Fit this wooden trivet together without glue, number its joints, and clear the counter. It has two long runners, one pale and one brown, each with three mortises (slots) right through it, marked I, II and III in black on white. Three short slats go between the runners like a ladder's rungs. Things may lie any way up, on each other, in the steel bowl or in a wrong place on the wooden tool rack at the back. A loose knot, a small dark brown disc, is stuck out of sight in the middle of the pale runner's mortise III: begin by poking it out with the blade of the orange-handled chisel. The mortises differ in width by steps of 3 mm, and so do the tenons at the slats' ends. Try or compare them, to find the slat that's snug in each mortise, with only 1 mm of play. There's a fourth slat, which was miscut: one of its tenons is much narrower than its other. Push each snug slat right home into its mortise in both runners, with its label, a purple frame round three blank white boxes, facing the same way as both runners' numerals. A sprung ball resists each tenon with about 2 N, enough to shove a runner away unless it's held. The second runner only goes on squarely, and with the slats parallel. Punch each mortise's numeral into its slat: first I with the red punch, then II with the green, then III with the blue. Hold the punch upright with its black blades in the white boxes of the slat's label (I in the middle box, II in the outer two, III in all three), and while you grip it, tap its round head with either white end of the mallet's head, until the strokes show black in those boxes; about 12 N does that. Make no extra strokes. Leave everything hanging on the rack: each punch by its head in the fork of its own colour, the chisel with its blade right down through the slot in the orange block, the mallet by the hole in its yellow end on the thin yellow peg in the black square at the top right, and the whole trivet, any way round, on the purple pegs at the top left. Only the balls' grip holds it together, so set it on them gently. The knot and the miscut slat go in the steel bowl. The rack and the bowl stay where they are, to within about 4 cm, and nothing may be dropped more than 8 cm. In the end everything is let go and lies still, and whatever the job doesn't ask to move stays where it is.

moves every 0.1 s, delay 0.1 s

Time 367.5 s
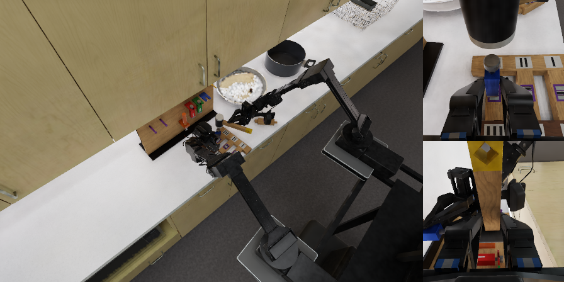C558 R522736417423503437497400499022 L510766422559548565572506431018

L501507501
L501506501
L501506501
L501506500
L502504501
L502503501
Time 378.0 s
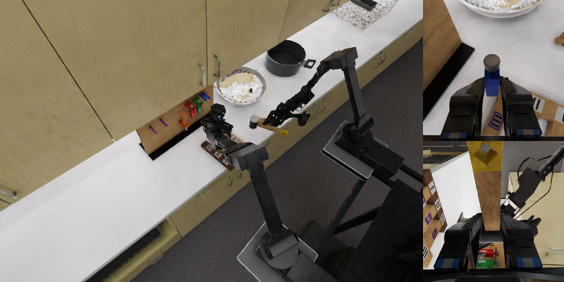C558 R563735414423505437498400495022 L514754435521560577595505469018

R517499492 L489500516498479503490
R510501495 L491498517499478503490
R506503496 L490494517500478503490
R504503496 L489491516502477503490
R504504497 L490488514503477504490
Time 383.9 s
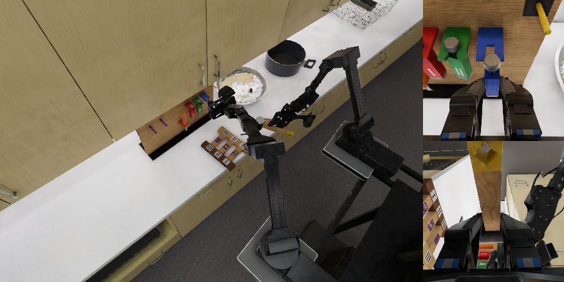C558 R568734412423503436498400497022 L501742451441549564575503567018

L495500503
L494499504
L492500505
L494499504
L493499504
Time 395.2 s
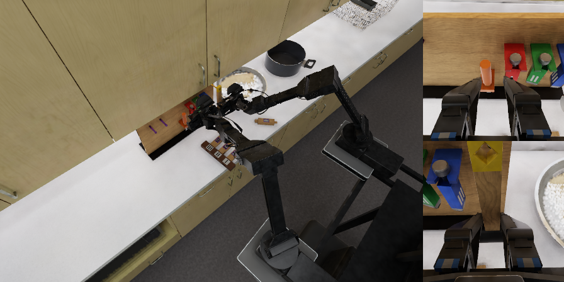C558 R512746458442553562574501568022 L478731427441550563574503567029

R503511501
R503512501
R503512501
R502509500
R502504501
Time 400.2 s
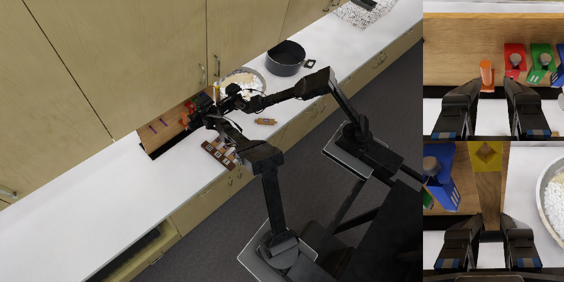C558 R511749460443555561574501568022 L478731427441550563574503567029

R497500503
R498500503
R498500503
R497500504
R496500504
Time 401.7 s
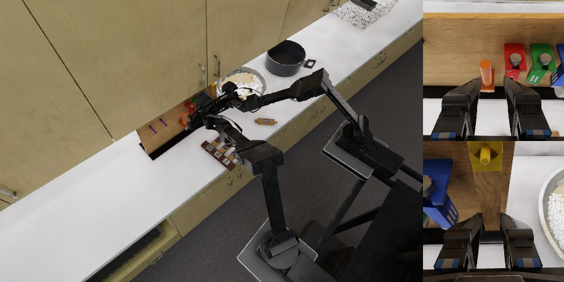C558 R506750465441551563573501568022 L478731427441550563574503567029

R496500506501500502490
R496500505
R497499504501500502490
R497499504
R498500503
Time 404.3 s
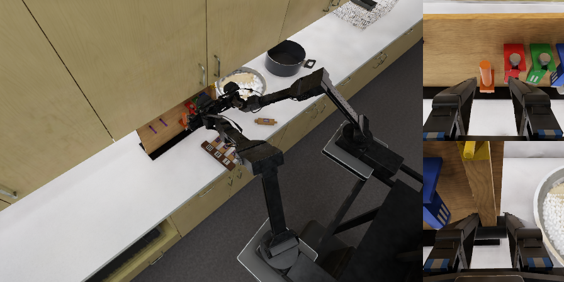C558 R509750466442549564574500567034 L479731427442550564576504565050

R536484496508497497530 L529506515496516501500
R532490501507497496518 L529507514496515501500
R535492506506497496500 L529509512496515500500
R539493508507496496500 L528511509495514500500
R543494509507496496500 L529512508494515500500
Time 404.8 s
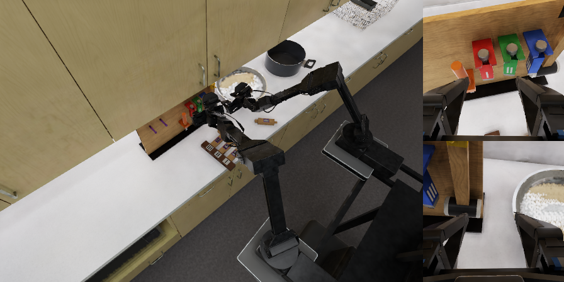C558 R523745465441546566571491570063 L488732433455552573587507549063

R530495506505497497500 L522510505496510500500
R530499505505495496500 L525512504495511499500
R534503505505492496500 L529515504493514500500
R534504506504492496500 L530516503493514500500
R535510510503491495500 L533518501492514499500
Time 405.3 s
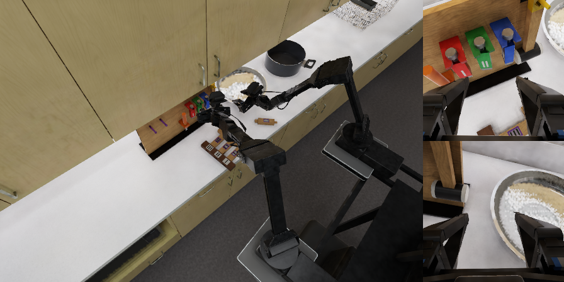C558 R537745468438545564564481575063 L498734435469556577595512530063

R535516509501488494500 L535521498490515499500
R530516507501489494500 L531520497490514499500
R531518504499489494500 L529520495489515501500
R532522498497488494500 L529521494489516503500
R532525494496488493500 L528519494490515502500
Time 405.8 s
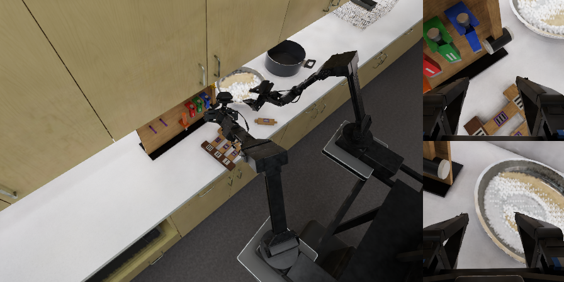C558 R550750472432549554550477583063 L510739435485565575599513509063

R536525492494488493500 L527519493491513501500
R537528486493488493500 L527521491490513501500
R538530482492488493500 L526521489490513501500
R527523485493492494500 L519518491492509500500
R527522481492493495500 L519519489492509500500
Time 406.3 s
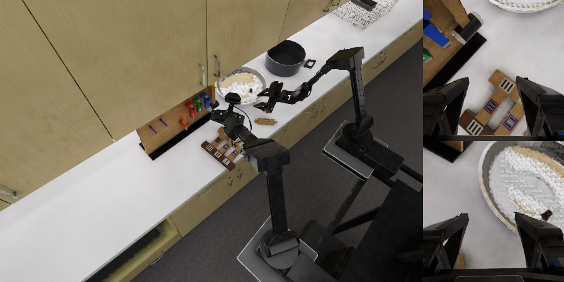C558 R563758471428558539533479592063 L519744432497573568598516487063

R530523477491492494500 L520521486490511500500
R535526474490491494500 L522523484489512500500
R538525473488491494500 L523524482488512501500
R537523470487491494500 L522525481487512501500
R537522466487490494500 L522526479487512501500
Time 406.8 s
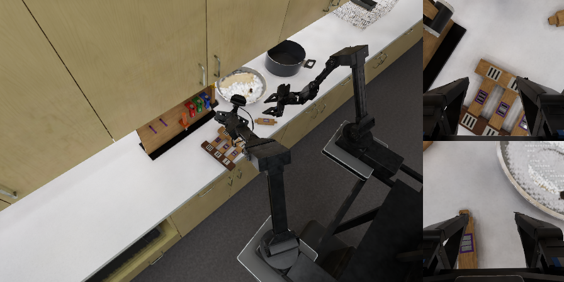C558 R574765464428566522520489597063 L526748427505581559594516470063

R526517473491494496500 L516520484491507500500
R522515474491495496500 L515523481488509501500
R522513473491495496500 L516528474484512502500
R518511477492496497500 L511532476481514503500
R513509485495499498500 L504533482480515504500
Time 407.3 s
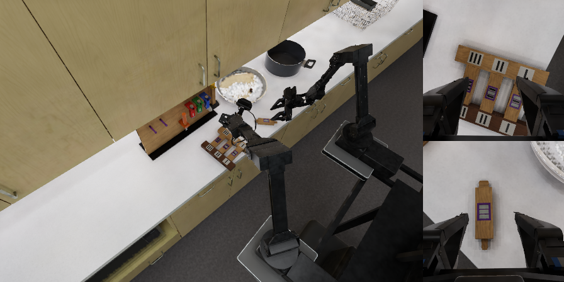C558 R584769457430571508509498600063 L531754419510590543587513452063

R507507487496500499500 L494533486480513506500
R505506488496500499500 L489532488481511506500
R505506489496500499500 L491526491486507504500
R505506489497500499500 L491520492488505503500
R503504492 L490519491489503503500
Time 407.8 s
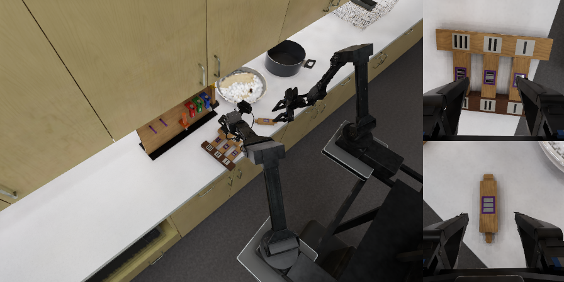C558 R586771454430572505508501600063 L526763415506598517575507434063

R502502495 L491518491490503503500
R501501497 L493516492491502503500
R500501498 L493514493492501502500
L496512495494501501500
L497512494495500501500
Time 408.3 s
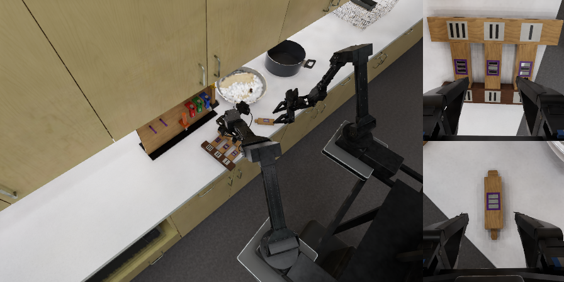C558 R586771453431572505509502600063 L523766413502600507572504431063

L496512494495500501500
L495512493494500501500
L496511493495500501500
L497511494496500501500
L499510495
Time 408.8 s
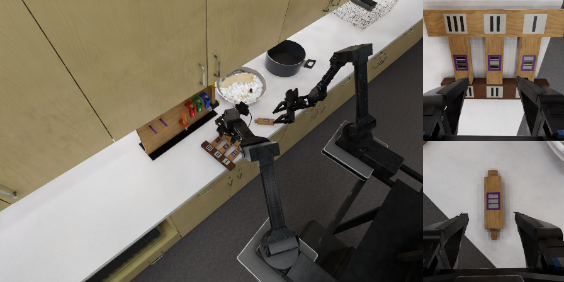C558 R586771453431572505509502600063 L521767412499600502571502429063

L500509496
L501509496
L501508497
L502509496
L501506498
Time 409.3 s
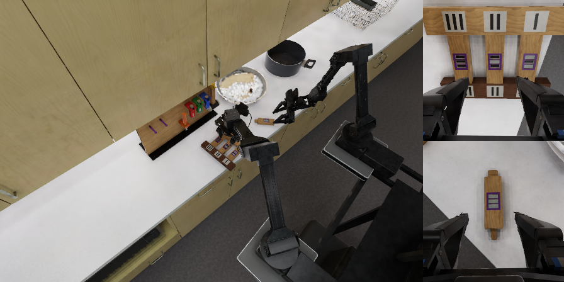C558 R586771453431572505509502600063 L520768412498600501571502429063

L501504498
L501502499
hold
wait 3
R497511499498500499500
R495521497497500498500
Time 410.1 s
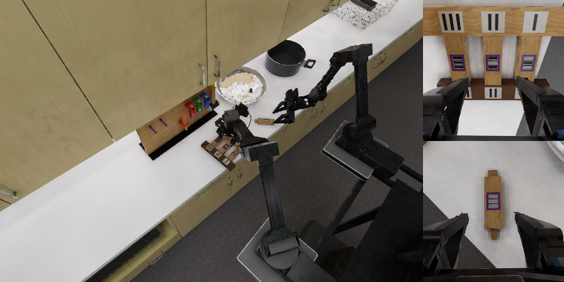C558 R586772453431572504509503600063 L521769411499600500571501430063

R495517498
R490515500
R487514503
R487512503
R488508502
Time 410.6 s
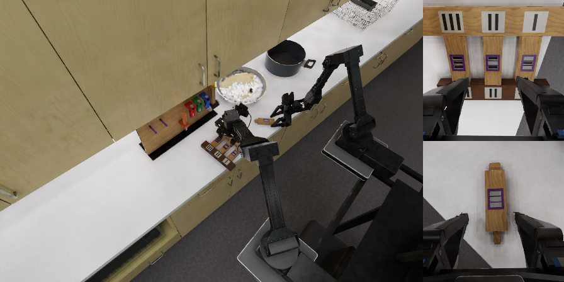C558 R584779452432573503510505599063 L521769411499600500571501430063

R489506503
R488505503502499501500
R490505503
R490502503
R490500504502499501500
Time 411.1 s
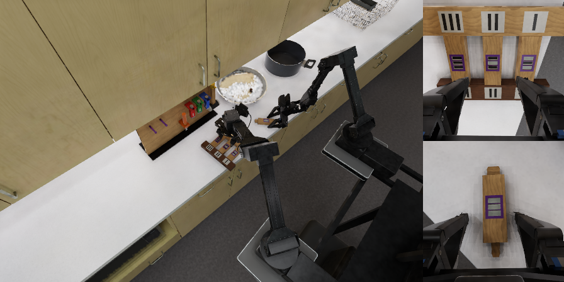C558 R580782453432573503509504599063 L521769411499600500571501430063

R489499504
R491499504
R494499503
R496499501
R497499501
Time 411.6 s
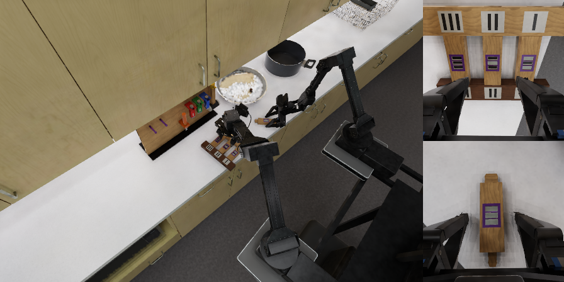C558 R578782454432573504509503600063 L521769411499600500571501430063

R497499501
R496498501
R498499501
R499500501501500501460
R499499501501500501460
R499499500500500501465
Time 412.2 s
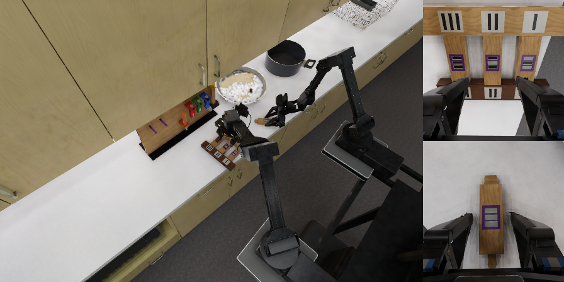C558 R577782455431573504509502600042 L521769411499600500571501430063

R500500499500499500484
R500500500500499500487
R500500500500500500487
R500500501500501500487
hold
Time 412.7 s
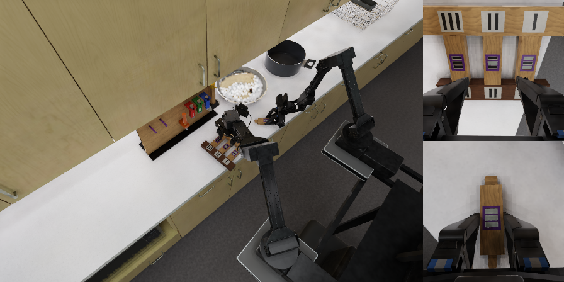C558 R577782455431572504508502600030 L521769411499600500571501430063

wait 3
R500494499
R500487500
R499474502
R500465504501502500490
R499458514504507500490
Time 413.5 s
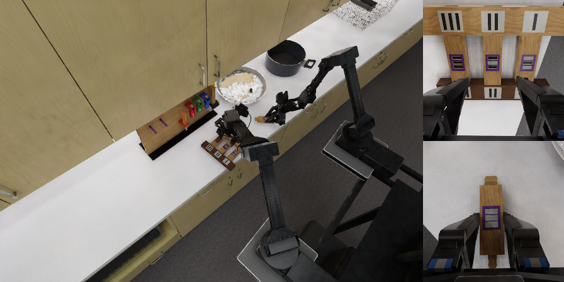C558 R577777456431572505509502600030 L521769411499600500571501430063

R499454523506512499490
R499452528506517499490
R499450530506519500490
R499452531505521502490
R498454531504522503490
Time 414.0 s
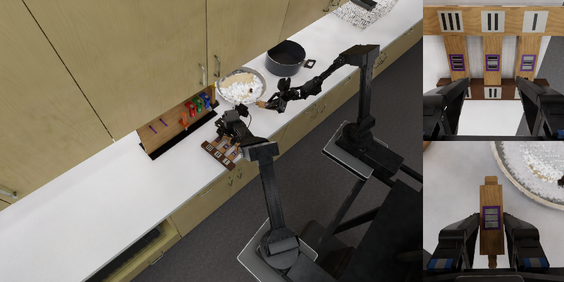C558 R576758466435572525529494595030 L521769411499600500571501430063

R491471534502520503490
R484486536501517504490
R481495536501514504490
R479504534499513504490
R477509534498512504490
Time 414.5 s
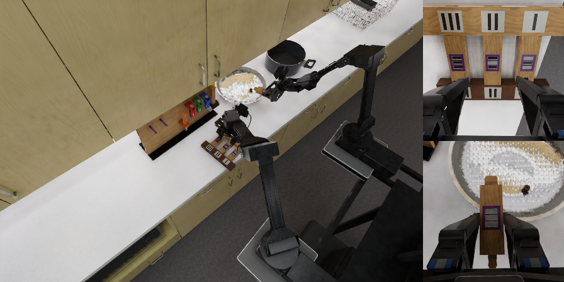C558 R572750480441569543553493584030 L521769411499600500571501430063

R474511534498512504490
R481508525499509503490
R480509523499508503490
R478514525498509504490
R476515527498509504490
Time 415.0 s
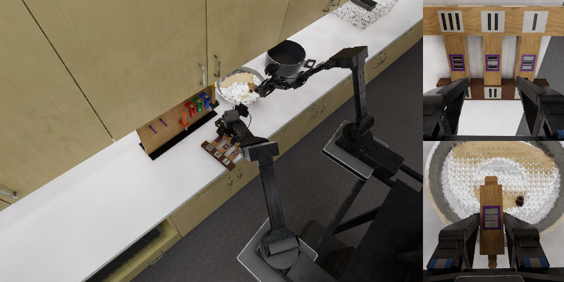C558 R564756491446568550566498575030 L521769411499600500571501430063

R476517526499507504490
R476519525499504503490
R479518523500502502490
R482517521
R488507515
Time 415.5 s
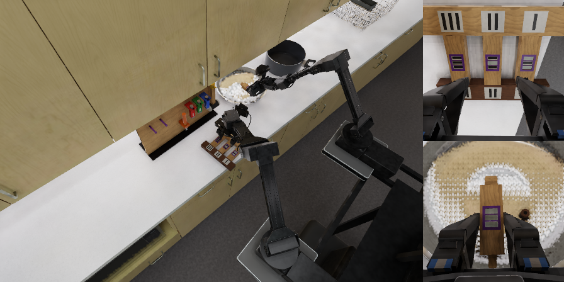C558 R555767500448568552571501570030 L521769411499600500571501430063

R491507511
R492507509
R493506508
R494504508
R494502508
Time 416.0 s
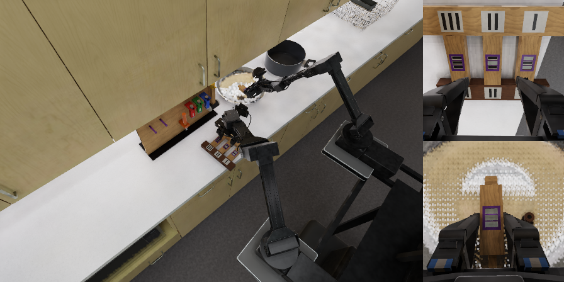C558 R553774503448569551571501570030 L521769411499600500571501430063

R494502507
R494500507
R495498506
R495498506
R495498506
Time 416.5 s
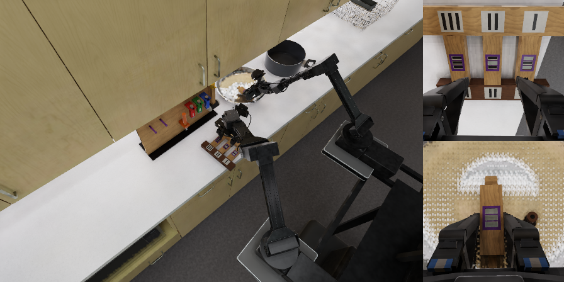C558 R553778503448569551571502570030 L521769411499600500571501430063

R495498506
R495494506
R496493506
R496493505
R496492505
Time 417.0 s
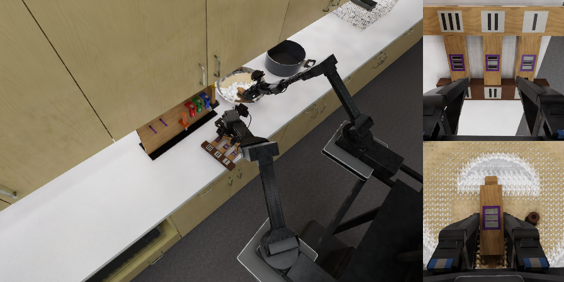C558 R552779504448568551571502570030 L521769411499600500571501430063

R496492505
R497493504
R498494503
R498495503
R499496502
R499496502
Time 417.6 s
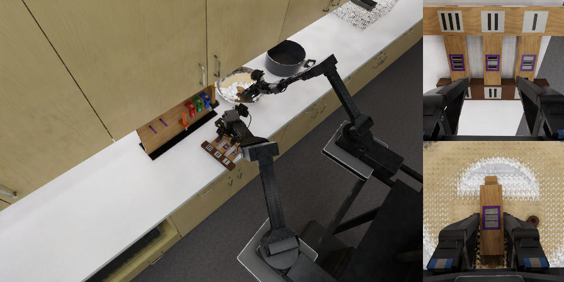C558 R551778505448567552571501570030 L521769411499600500571501430063

R500498501
R500498501
R500498501
R500498501
R500498501
R500498501
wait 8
R500500499500500500514
R501500500500501500512
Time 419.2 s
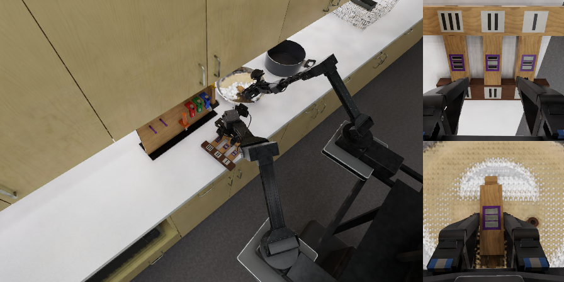C558 R551777505447567552571501570031 L521769411499600500571501430063

R500500500500500500509
R500502498
R500502498
hold
R501502499 L501512498499500499488
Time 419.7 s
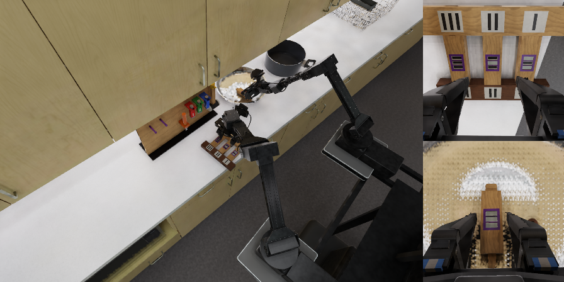C558 R551777505447567553571501570040 L521769411499600500571501430063

L503522497499500499488
L503523496498499499493
L502522498
L501520499
L501518502
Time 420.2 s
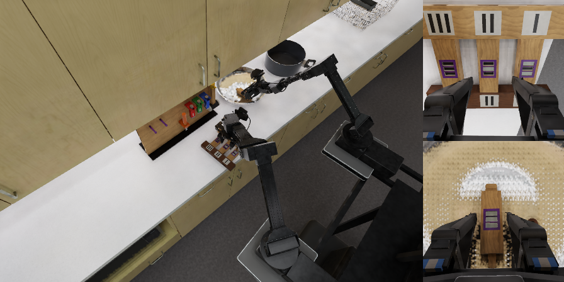C558 R551777505447567553571501570040 L521776410500600498571499430052

L501513502
L501511502
L501511503501500499500
L500511503
L501510503
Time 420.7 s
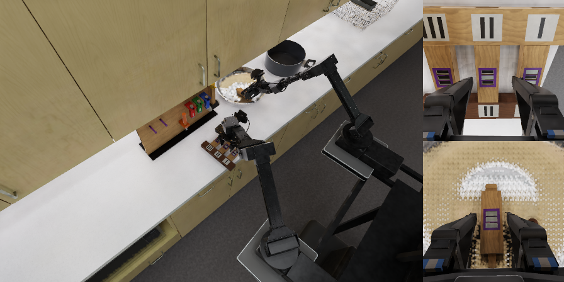C558 R551777505447567553571501570040 L522781410500600498572499430052

L499507502
L498505504502500500500
L498503507
L498502506
L498502503
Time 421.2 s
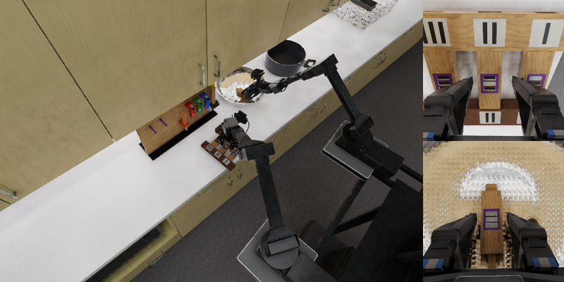C558 R551777505447567553571501570040 L522783411500600500572500430052

L499502502
L499502501
L500502501
L500503500
L499501501501500500464
L499501500501500500464
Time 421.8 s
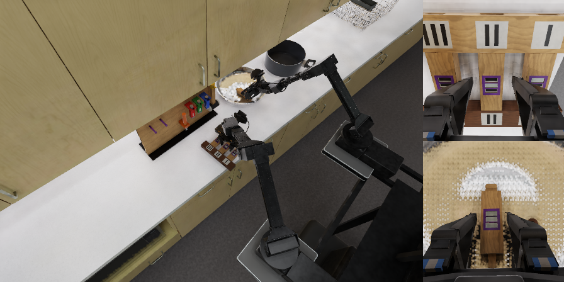C558 R551777505447567553571501570040 L521783412500600500572500430046

L499500500500500501477
L500500499500500500487
L500500500500500500487
L500500499500500500487
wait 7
R499490501501500501500 L500494499
R499480502 L500488499
R498468502502501502500 L499476500501499500490
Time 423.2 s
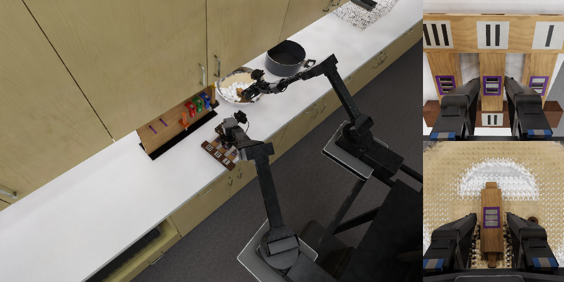C558 R552777504447567552571501570040 L521783412500600501572500430030

R499461503503500502500 L498463501502498501490
R501461499503500502500 L492456505507495502490
R503463496 L488453509511492503490
R505464493 L483455508516487504490
R507465490 L480458506518485504490
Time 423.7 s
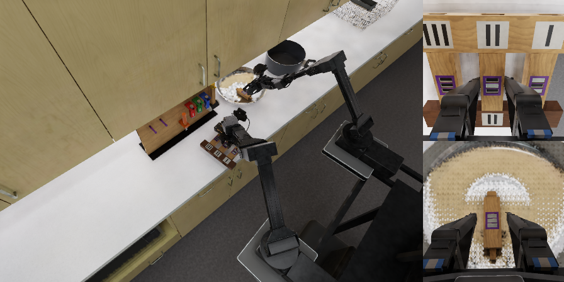C558 R553765503447566553572502569040 L520775410499600505576504435030

R510466486 L478458503520484504490
R513466483502499502500 L479457500520484504490
R517470477 L480456497521484503490
R520473474 L482455496521484503490
R513482482 L488466498515490502490
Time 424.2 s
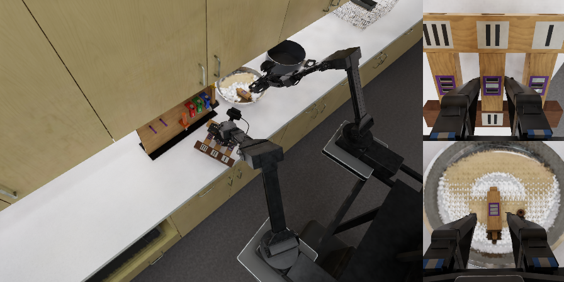C558 R560754495446565554572502570040 L512763408491595528588521458030

R513488482501500500500 L490467497514491502490
R517491478 L490466493516489502490
R516496478499500499500 L488459488520486502490
R514504481498499498500 L486456484521485502490
R507504488 L485458483521485502490
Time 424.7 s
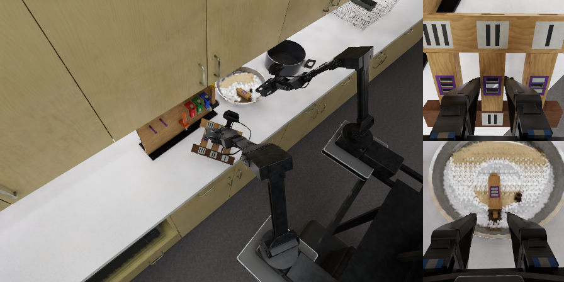C558 R568752485448567553572502569040 L507751402481586548594530484030

R502501494 L484461484522486502490
R499497498 L477470494522487502490
R498496500 L470478503521486502490
R498497500 L463486509521485501490
R499498500 L459492512521485501490
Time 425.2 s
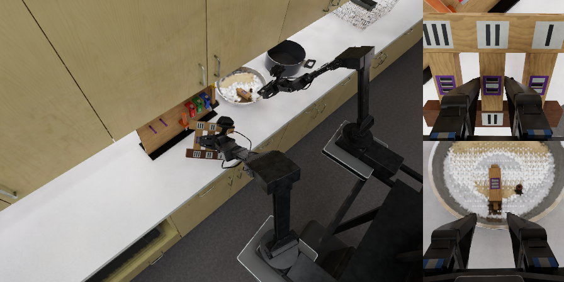C558 R569752484448568552572502570040 L499742399469570564594532511030

R498498500 L472499508514490500490
L472499507513491501490
L469497510516491501490
L461496509520489502490
L455494505521487502490
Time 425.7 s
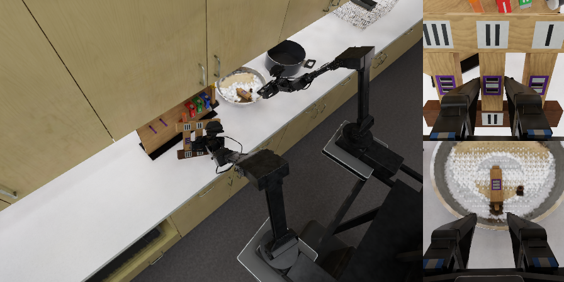C558 R568752484447567552571502570040 L486742401457555572590526534030

L455492502522488503490
L456493500522488503490
L457491496523489503490
L460492493523489503490
L473493496516493503490
